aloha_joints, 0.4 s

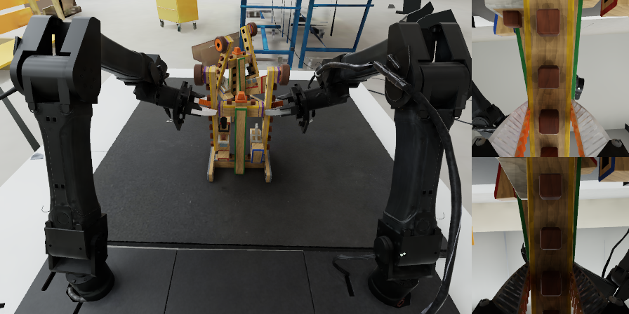R joints 10 118 87 -44 -74 108, 402 -82 212, 0 97 -26, -100 0 3, 31. L joints -4 115 84 -37 73 -108, 403 84 211, 1 -96 -27, 100 -1 5, 31. Camera -218 11 557, 77 0 -64, 1 -100 1
[-0.072, 2.015, 1.463, -0.648, 1.276, -1.887, 0.34, 0.170, 2.054, 1.514, -0.766, -1.288, 1.887, 0.34]

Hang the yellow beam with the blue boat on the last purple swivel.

[-0.108, 2.023, 1.457, -0.647, 1.272, -1.880, 0.22, 0.193, 2.118, 1.606, -0.898, -1.356, 1.742, 0.22]
